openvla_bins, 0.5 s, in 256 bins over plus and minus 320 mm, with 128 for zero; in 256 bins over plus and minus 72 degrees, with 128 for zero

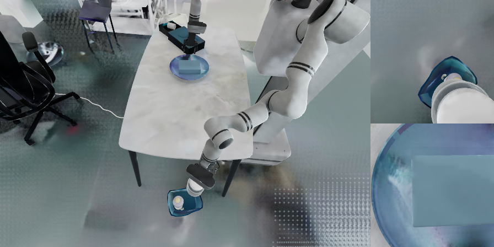R 28 -468 1050, -11 56 82, -99 -5 -10, 63. L 66 235 717, -10 64 77, -81 -50 31, 62. Camera 700, 2 -55 -83

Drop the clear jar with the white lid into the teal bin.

128 128 128 128 128 128 255 129 129 129 128 128 128 205
